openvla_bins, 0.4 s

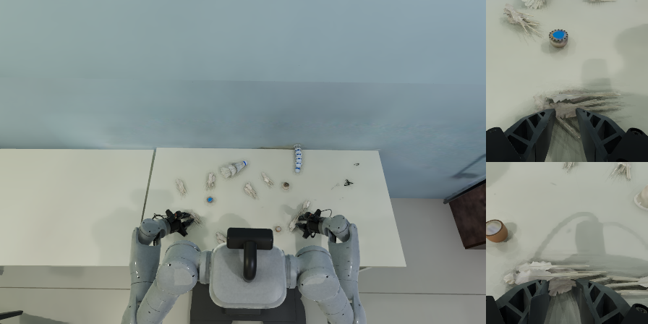R 264 283 1346, -54 4 84, 56 -73 40, 25. L -250 266 1351, 54 -8 84, 64 68 -36, 21. Camera 1334, 1 -47 -88

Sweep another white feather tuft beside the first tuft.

116 120 132 128 122 117 80 139 118 133 126 153 181 66
